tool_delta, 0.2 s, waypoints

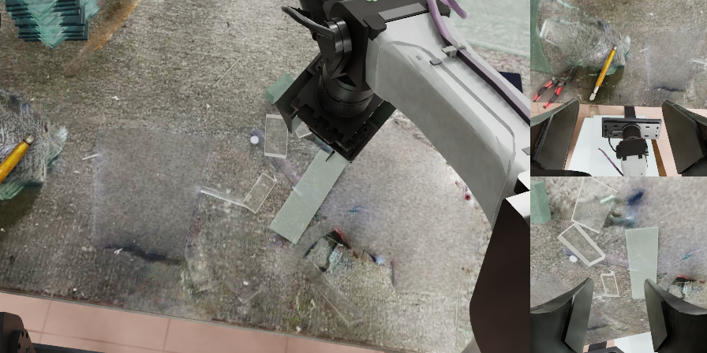R 109 622 302, 8 97 21, 77 7 -64, 54. L -240 402 303, 4 90 43, 99 1 -11, 87. Camera 699, 7 93 37, 100 -8 0

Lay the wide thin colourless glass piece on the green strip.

R524490517486496526501 L500500500
